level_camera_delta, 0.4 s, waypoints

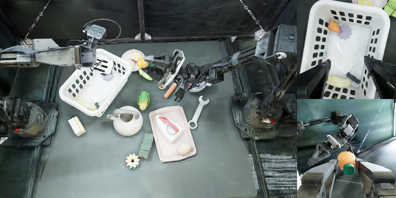R -25 587 415, -90 -43 -6, 41 -88 23, 28. L -200 656 453, 2 87 49, 95 14 -28, 49. Camera 862, -2 90 44, 100 2 0

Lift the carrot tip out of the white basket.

R581520467484529471479 L489576541504443479501
